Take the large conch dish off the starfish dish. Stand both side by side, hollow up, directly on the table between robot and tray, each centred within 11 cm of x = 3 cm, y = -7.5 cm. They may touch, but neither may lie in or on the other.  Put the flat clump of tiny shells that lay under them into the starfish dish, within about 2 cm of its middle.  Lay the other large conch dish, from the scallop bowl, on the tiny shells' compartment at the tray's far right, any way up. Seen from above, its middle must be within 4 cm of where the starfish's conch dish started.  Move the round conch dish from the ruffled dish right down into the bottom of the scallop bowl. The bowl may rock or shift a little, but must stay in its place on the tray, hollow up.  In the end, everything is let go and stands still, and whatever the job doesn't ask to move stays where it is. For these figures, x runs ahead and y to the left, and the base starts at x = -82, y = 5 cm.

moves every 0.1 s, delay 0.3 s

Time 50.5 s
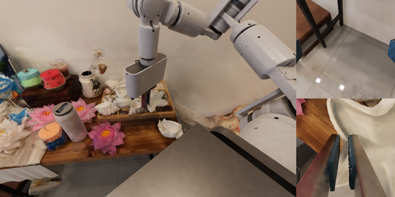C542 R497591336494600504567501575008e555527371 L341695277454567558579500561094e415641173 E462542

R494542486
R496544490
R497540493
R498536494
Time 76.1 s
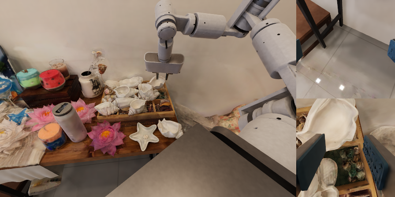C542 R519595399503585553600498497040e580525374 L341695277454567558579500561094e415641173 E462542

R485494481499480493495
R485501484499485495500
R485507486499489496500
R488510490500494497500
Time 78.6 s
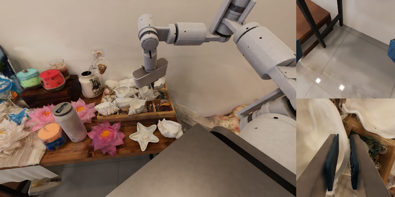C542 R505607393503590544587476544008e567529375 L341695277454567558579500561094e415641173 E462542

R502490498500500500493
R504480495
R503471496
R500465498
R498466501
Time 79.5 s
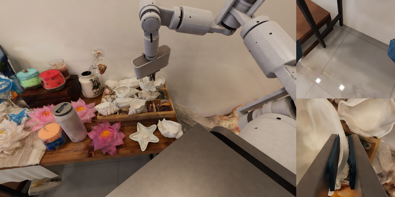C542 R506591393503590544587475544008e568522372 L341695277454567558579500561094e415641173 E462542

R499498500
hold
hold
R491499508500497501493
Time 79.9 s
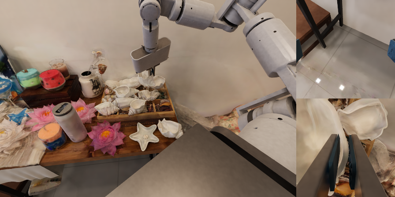C542 R505587393503590544587476543008e568520371 L341695277454567558579500561094e415641173 E462542

R483498516501494502493
R471497526502490503493
R462496534502486503493
R458497537501486503493
R458497537501486504493
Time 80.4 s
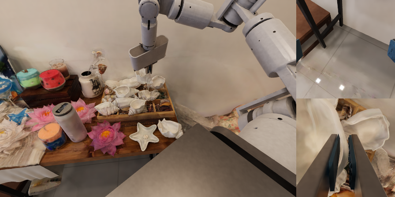C542 R498585399497589545583477551008e566521371 L341695277455567558579500561094e415641173 E462542

R466507529502488503493
R474516523501492502493
R484526514500495501493
R491532507
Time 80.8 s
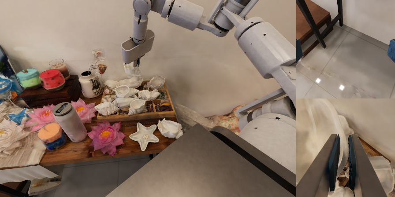C542 R482585414483587546572479567008e562526372 L341695277454567558579500561094e415641173 E462542

R496534503
R498532502e499522506
R498524502e500518505
R499517501
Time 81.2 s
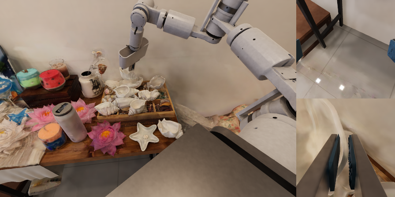C542 R476597418480587545568480570008e559532374 L341695277454567558579500561094e415641173 E462542

R500509500
R500503500
hold
hold
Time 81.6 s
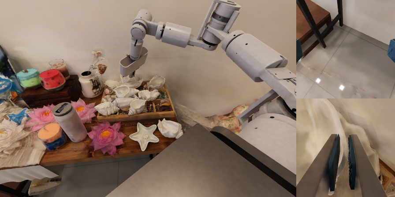C542 R476605418480588544568480570008e559538375 L341695277454567558579500561094e415641173 E462542

R500501500
R500502500
hold
R500502501
R500503500
hold
R500502500
R500502501
hold
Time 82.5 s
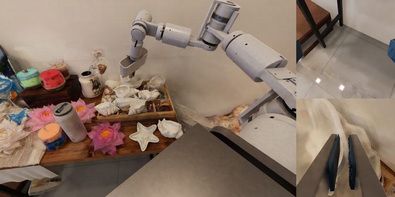C542 R476605418480587545568480570008e559538376 L341695277454567558579500561094e415641173 E462542

R500502500
R500503500
R500500500
R500500500
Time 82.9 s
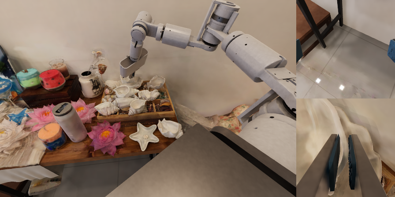C542 R475606419480587545568480570008e559538376 L341695277454567558579500561094e415641173 E462542

hold
hold
R500500499500500500519
R501499499500500500519
R501499500500500500514
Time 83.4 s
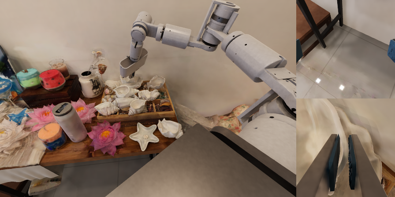C542 R475606419480587545569480570008e559539376 L341695277454567558579500561094e415641173 E462542

hold
hold
hold
R502490494
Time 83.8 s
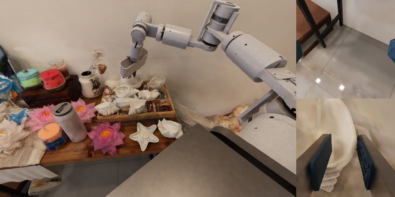C542 R476606419480587545569480570026e559538376 L341695277454567558579500561094e415641173 E462542

R504480489
R507472487
R508469485500501501500
R515465483498503505500
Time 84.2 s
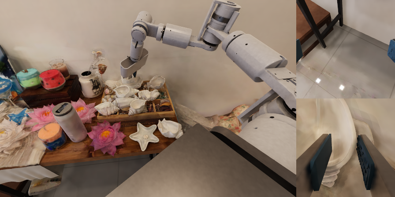C542 R477603416481587545568479570026e561536375 L341695277454567558579500561094e415641173 E462542

R522462481497505508500
R523465484497505507500
R519470486498504506500
R513479490498503505500
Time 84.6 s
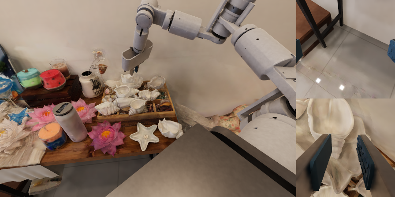C542 R483589409477587543573486567026e567530375 L341695277454567558579500562094e415641173 E462542

R509486493499502503500
R505493497
R502498499
hold
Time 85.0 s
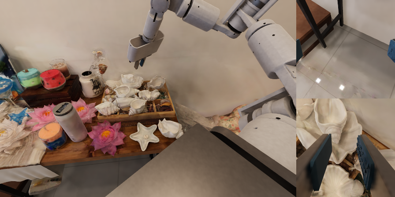C542 R489580404473587542576493564026e576526374 L341695277455567558579500561094e415641173 E462542

hold
hold
hold
hold
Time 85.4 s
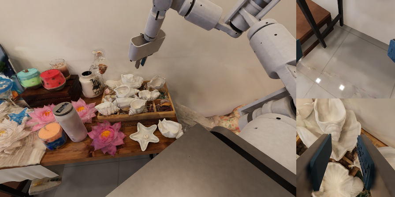C542 R490579404473587542577493564026e577525374 L341695277454567558579500561094e415641173 E462542

hold
hold
hold
hold
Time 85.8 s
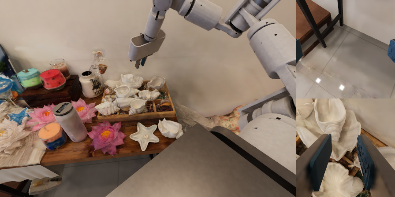C542 R490579404473587542577493564026e577525374 L341695277454567558579500561094e415641173 E462542

hold
hold
hold
hold
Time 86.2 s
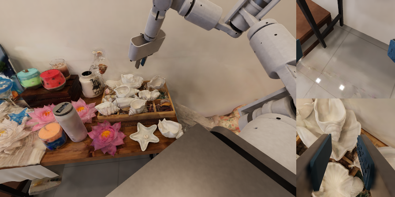C542 R490579404473587542577493564026e577525374 L341695277454567558579500561094e415641173 E462542

done
